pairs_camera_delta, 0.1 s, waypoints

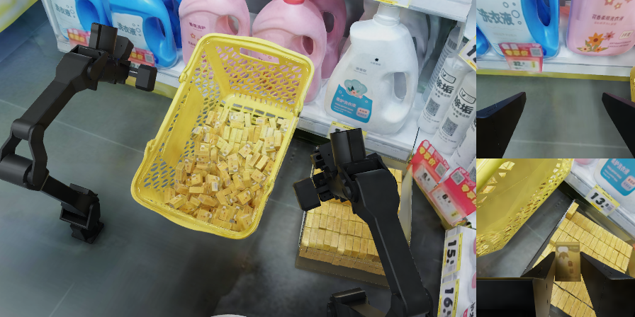R 204 47 981, -4 -2 100, 93 -35 3, 23. L -276 -231 1198, 28 -15 95, 93 28 -23, 86. Camera 1064, 0 -63 -78

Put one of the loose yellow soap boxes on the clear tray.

R: position x=+56 y=+56 z=+48 rotation rx=-6.8 ry=+11.6 rz=+17.6 grip=-4
